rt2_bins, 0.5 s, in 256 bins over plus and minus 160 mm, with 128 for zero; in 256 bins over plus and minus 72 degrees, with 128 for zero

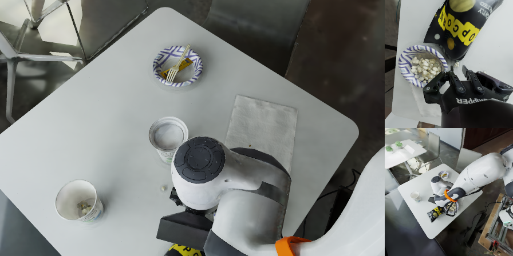R 561 251 37, -3 -3 -100, 96 27 -3, 34. Camera 503 401 765, 23 -39 -89, -86 -51 1

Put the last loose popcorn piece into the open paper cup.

0 128 128 120 128 128 128 157
